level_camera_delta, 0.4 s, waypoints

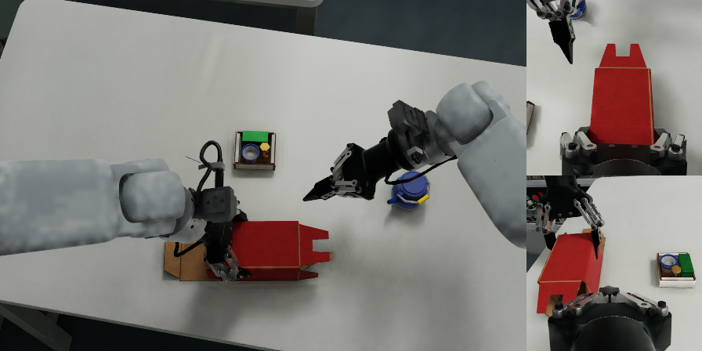R 71 1125 428, -75 64 -19, -10 16 98, 0. L -24 1156 351, 42 91 1, 1 1 -100, 79. Camera 1204, 0 92 38, 100 0 0

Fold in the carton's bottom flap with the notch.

R521479460511506511500 L500508498499500501497
